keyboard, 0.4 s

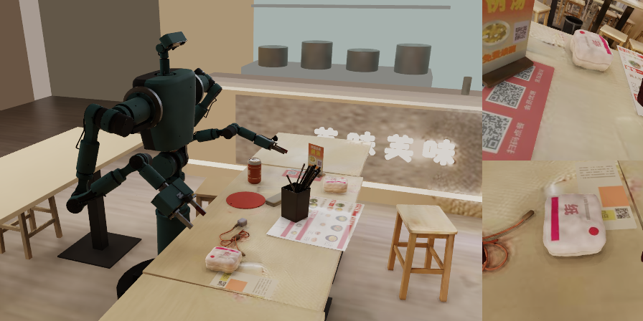R -154 716 1390, 73 63 -28, -38 3 -92, 86. L 211 736 2146, 88 34 -32, -22 -29 -93, 86. Camera 868, 0 34 94, 100 0 0

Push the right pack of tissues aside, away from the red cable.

R> d22 f8 s11 i4 e7 j5 x12 L> r1
